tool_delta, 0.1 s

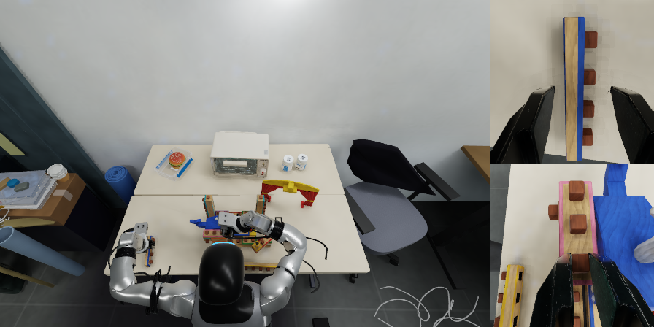R -86 887 363, -71 70 0, 0 0 100, 13. L -412 982 335, -3 97 25, 99 -1 15, 43. Camera 1030, 0 78 63, 100 -1 0

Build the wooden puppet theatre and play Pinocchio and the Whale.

R480496507503493505487 L501499520501501500501
